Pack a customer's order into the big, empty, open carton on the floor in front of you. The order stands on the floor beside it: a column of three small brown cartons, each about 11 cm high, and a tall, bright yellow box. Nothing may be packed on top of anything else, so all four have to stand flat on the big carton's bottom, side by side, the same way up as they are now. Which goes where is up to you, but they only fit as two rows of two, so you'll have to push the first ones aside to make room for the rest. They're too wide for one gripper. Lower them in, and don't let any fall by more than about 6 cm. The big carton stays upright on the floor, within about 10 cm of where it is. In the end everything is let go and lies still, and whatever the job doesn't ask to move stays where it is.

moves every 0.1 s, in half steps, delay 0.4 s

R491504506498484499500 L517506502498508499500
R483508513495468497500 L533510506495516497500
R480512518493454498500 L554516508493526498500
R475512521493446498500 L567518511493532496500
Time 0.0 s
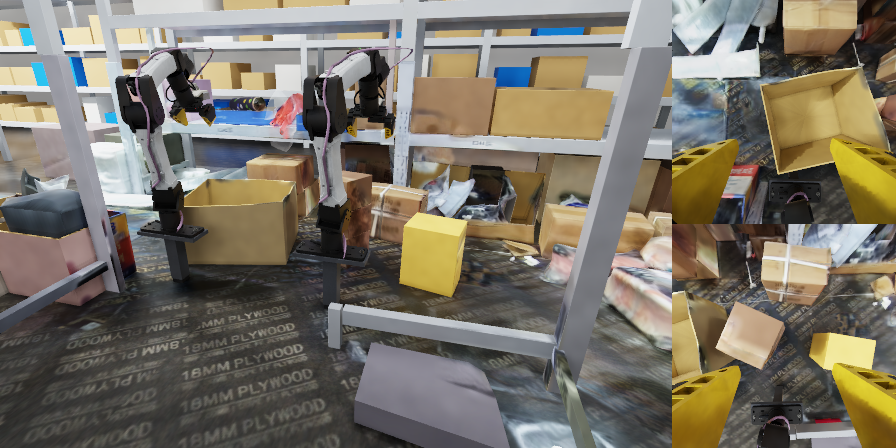C522 R528547551512590542596500473094 L375543592512588546597499475094

R478512520496444499500 L581516509495536495500
R482510517496444499500 L589512509497538495500
R485506512498456501500 L573506510499532496500
R489506511498458501500 L575506511499532496500
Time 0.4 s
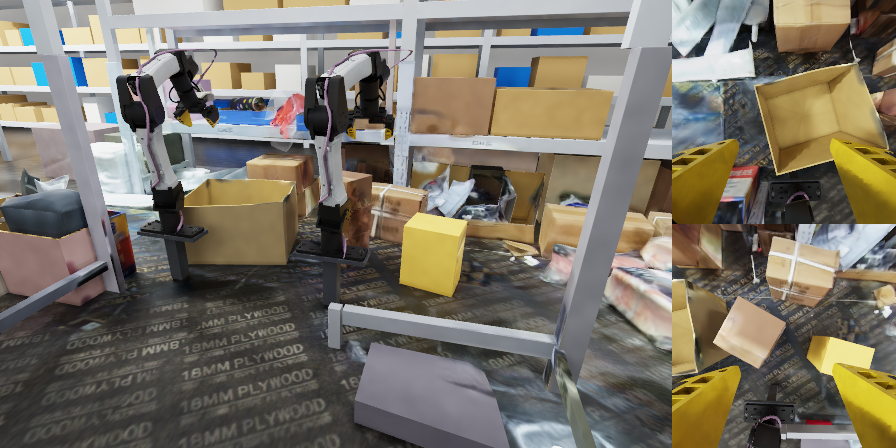C522 R528549553508591541599498485094 L379545593515589542595498469094

R492508508499460502500 L579506510501532496500
R494508508499462502500 L585506508503534495500
R494512510497460505500 L590510505500534494500
R494514510497460505500 L590510505500534494500
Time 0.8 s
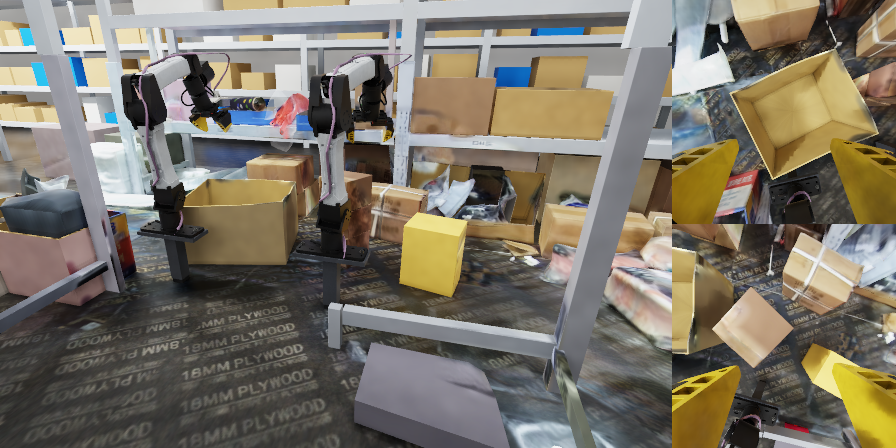C522 R526552556500592539600496509094 L391549593522591534588496453094

R494514510499458504500 L596512501498534494500
R491508505500468506500 L571504504503526495500
R490506503500468506500 L570504500503526495500
R493508504500468506500 L576506496503526495500
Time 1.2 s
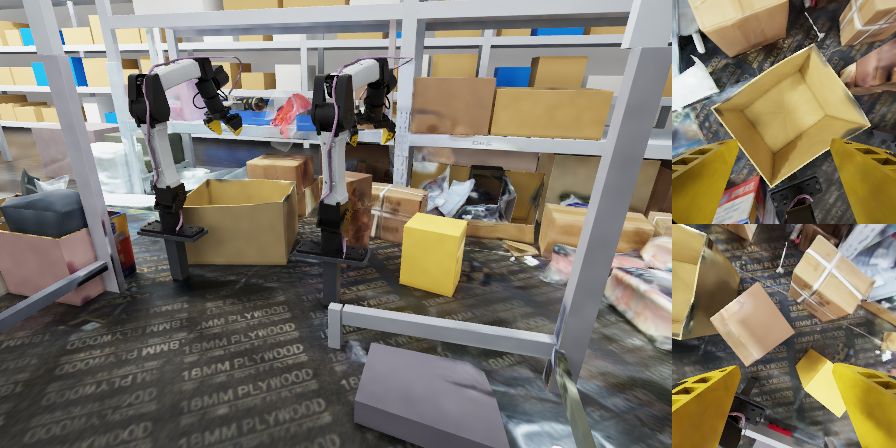C522 R528554558494593537597496525094 L403553593527592527579494439094

R495514505500464506500 L590512495503532495500
R492512502498472509500 L576510498503526495500
R492512502500470508500 L574508497502526493500
R495510503500468508500 L579506493504526493500
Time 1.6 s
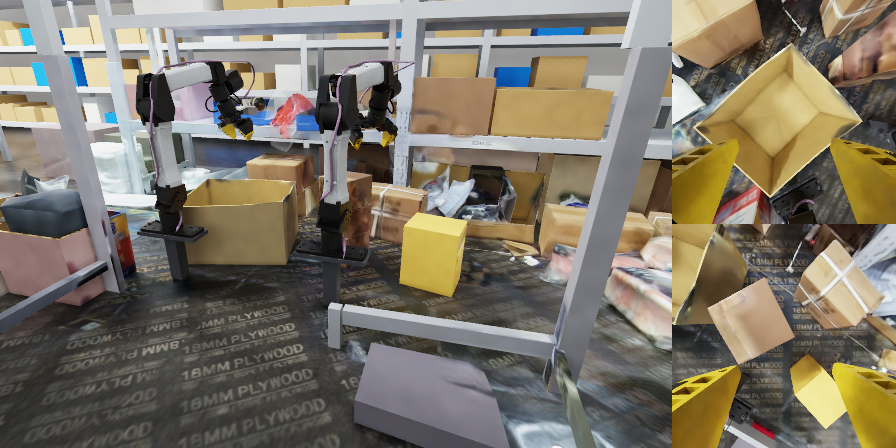C522 R529557560489593535592496540094 L414556592530593521570493429094

R495514505500466508500 L593510490504532493500
R492512502500472508500 L578508490502526493500
R492514500500470508490 L576510490503526495490
R491514498501468510490 L579510487505526495490
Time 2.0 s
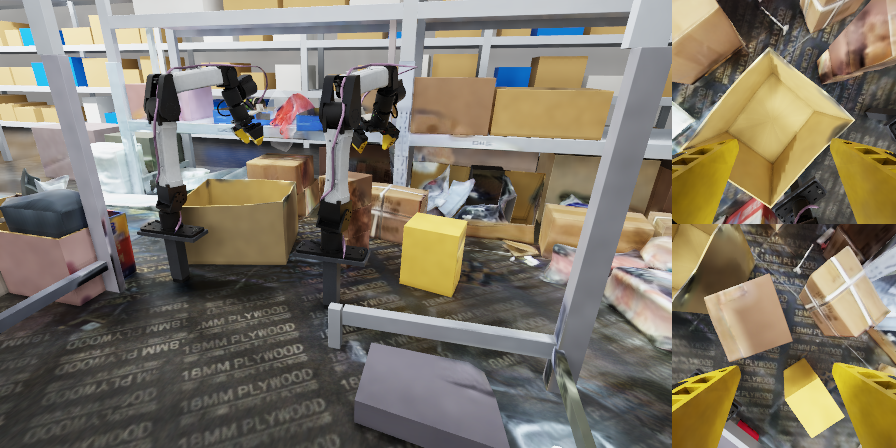C522 R530560562484593533585496552094 L425560590532593516560493421094

R496520499499466511495 L591512484506530492495
R494516500499472511500 L577510486504526493500
R491514498499472511492 L575512486504524493492
R489512499501470510492 L579510485506524492492
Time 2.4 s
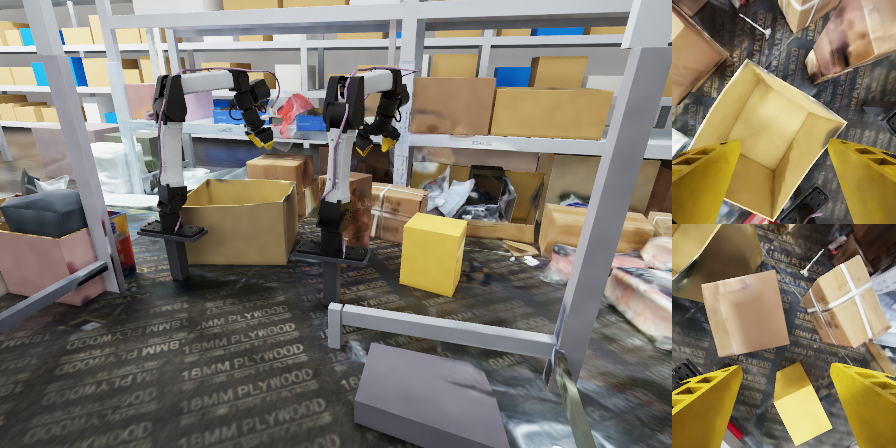C522 R532563564480593531577495563088 L436563587534594511549492413088

R491516498499466513495 L589514478506528492495
R491514496499472513500 L576510482506524492500
R490516494499472513492 L574512482506524492492
R488516493499470513492 L577512479508522492492
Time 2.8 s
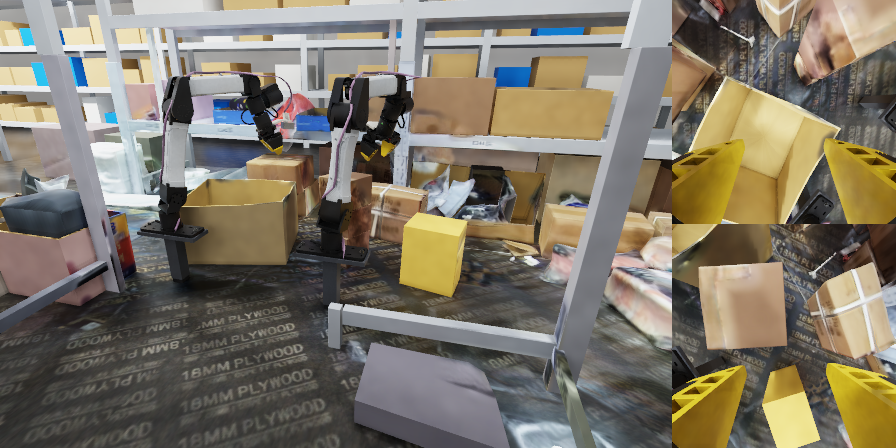C522 R534567565476593528568496573080 L447566583535593507538493408080

R488520495499466513495 L589516476508526492500
R486514493497474513500 L572512481507520494500
R486516493497474513492 L569516480507520494493
R484514494497472513492 L569516478509520494493
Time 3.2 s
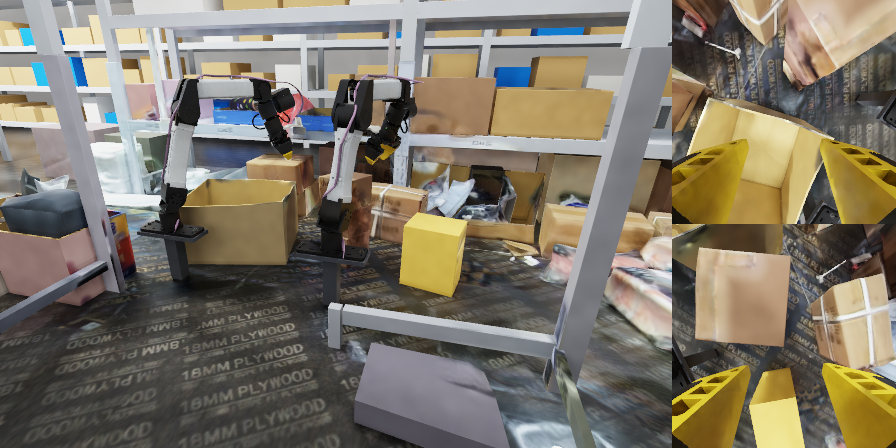C522 R535570566471593525557496582072 L458570579536593505527494404072

R484516494497470513500 L573516478509520494500
R478520495495468514500 L576518474509520494500
R474520495495466512500 L570518475509520494500
R471514493495468512500 L559514480509516494500
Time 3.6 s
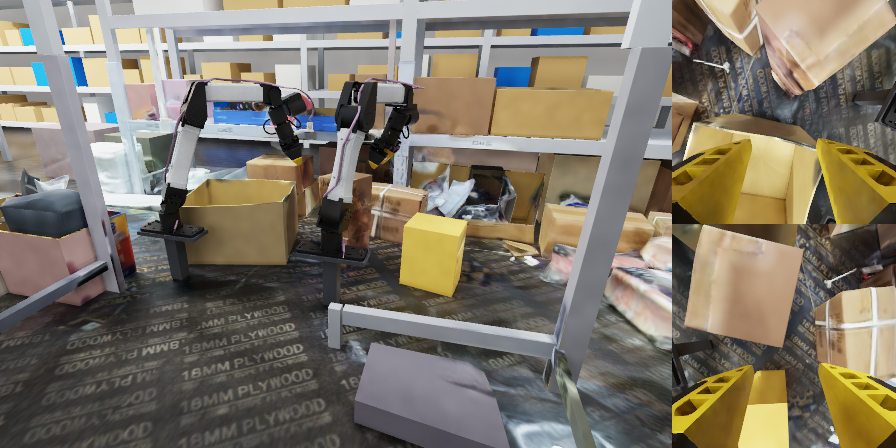C522 R536574567468592521545496589064 L468574574537593502517496402065

R473508493494474510500 L547508490509512494500
R473506491494476510500 L542504493507510494500
R474506488494476508500 L538504494507510494500
R476506488494478508500 L537504492505510495500
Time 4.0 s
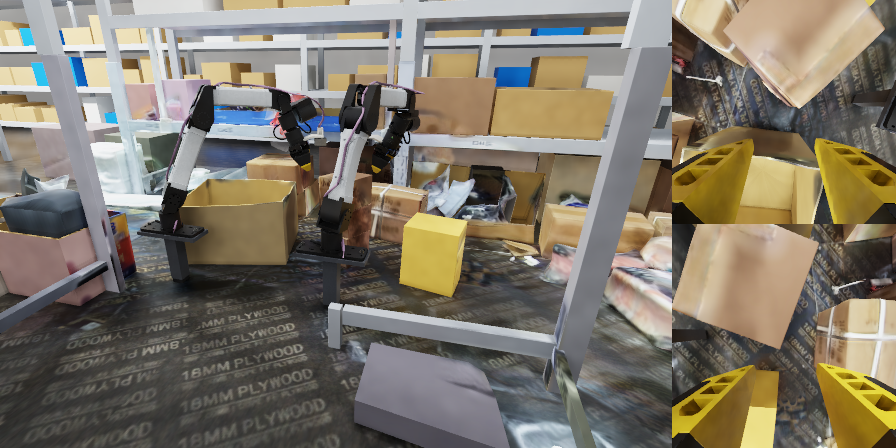C522 R537578568465592516532496594062 L477578569538592501507498400063

R476506486491480506500 L533506491505510495500
R477506485491482506500 L531504494505508495500
R481502484491490506500 L518500499503504495500
R487498481491496506500 L509498502499500496500
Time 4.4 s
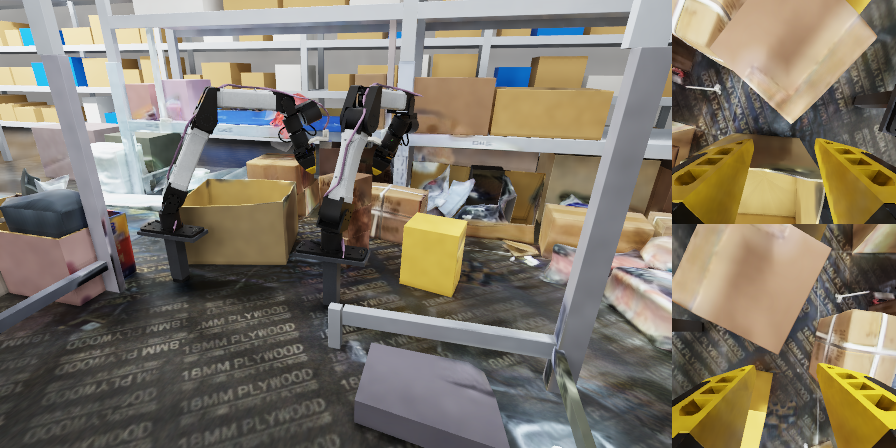C522 R535580569463592514522494597062 L481579567539592501503500400063

R489496480492500508500 L501496504
R489496480492500508500 L502496501
R487496481492500508500 L504496499
R485496481492500508500 L503496497
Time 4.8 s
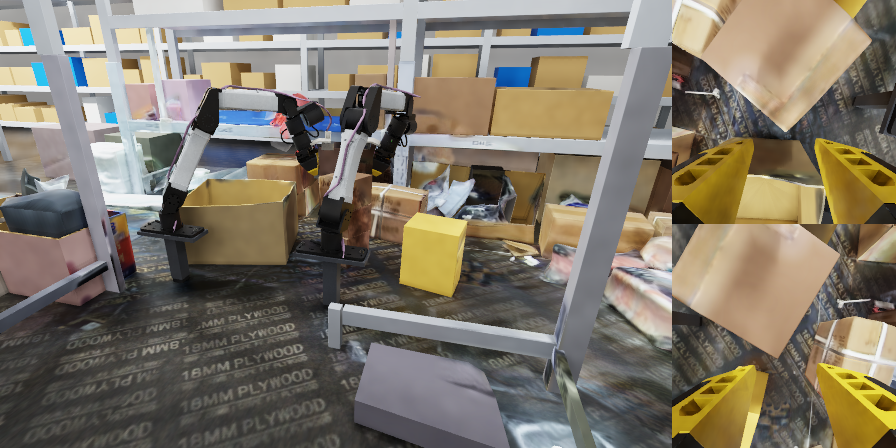C522 R535581570463592513515492599062 L483580566540592501501501400063

R485496481492500508500 L503496497
R485496481492500508500 L503496497
R485496483492500508500 L503496497
R488496485493500506500 L503496497
R491498490495500505500 L503496497
R495498495 L503496497
R495498497 L502496499
R496498499 L500496500
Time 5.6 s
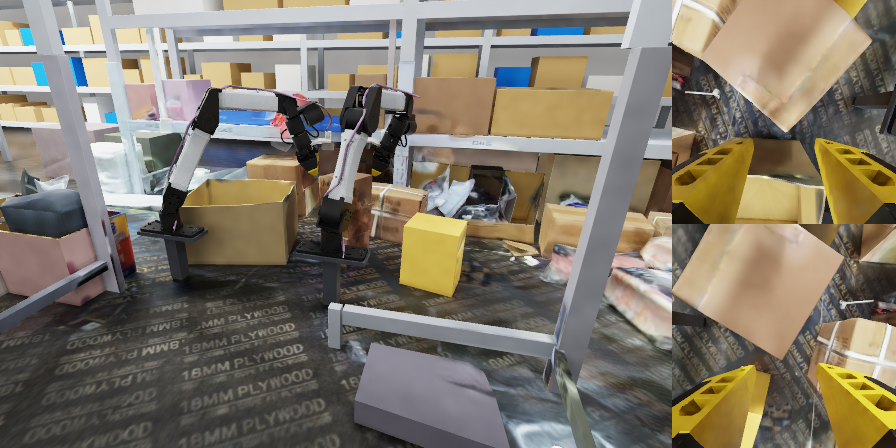C522 R534581568462592511515495599062 L483580566540592501501501400063

L500496500
L500496500
L500496500
R499528504497498503484 L506512500501498496483
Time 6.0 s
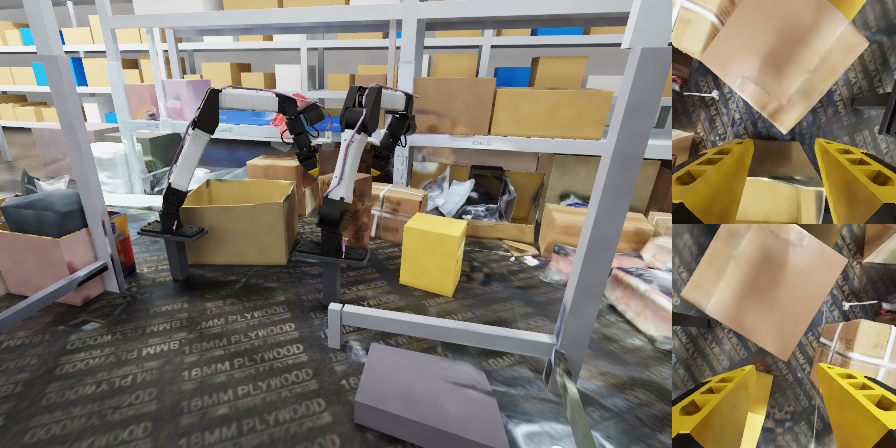C522 R533580568461591510515496599062 L484580566541591500501500400063

R503558512497496503484 L513528501502496493483
R504576515495496503491 L516536500502494491491
R503584518496494501485 L518546499500494494485
R503574520501496498486 L517546502501494496486
